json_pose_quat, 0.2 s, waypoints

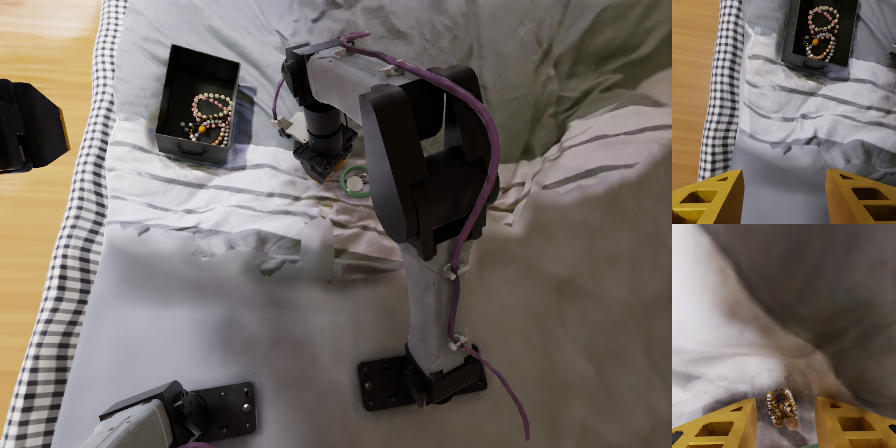R 384 -85 -5, -10 -10 -99, 67 -75 0, 25. L 277 218 318, 50 -1 -87, -1 -100 1, 39. Camera 72 -4 591, 32 -12 -94, -15 -99 8
{"right": {"position": [0.384, -0.085, -0.005], "rotation": [0.027, 0.932, 0.356, -0.066], "gripper": 0.025}, "left": {"position": [0.277, 0.218, 0.318], "rotation": [0.005, 0.966, -0.005, 0.257], "gripper": 0.039}}

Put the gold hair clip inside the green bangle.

{"right": {"position": [0.383, -0.085, -0.015], "gripper": 0.000}, "left": {"rotation": [0.006, 0.967, -0.005, 0.256], "gripper": 0.038}}
